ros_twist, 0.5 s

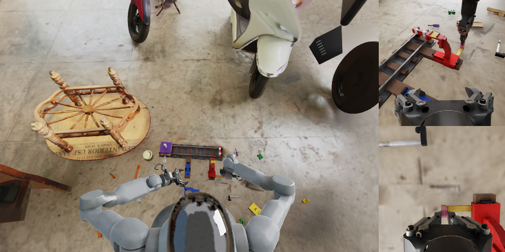R 409 -234 44, 0 0 -100, 7 100 0, 11. L 380 52 151, 30 -64 -70, -91 -42 0, 89. Camera 46 17 1541, 47 1 -88, 0 -100 -1

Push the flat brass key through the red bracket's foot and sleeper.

right_twist: {linear: {x: 0.002, y: 0.024, z: 0.001}, angular: {x: -0.01, y: 0.00, z: 0.00}}
right_gripper: {position: 0.000}
left_twist: {linear: {x: 0.000, y: 0.000, z: 0.000}, angular: {x: 0.00, y: 0.00, z: 0.00}}
left_gripper: {position: 0.089}
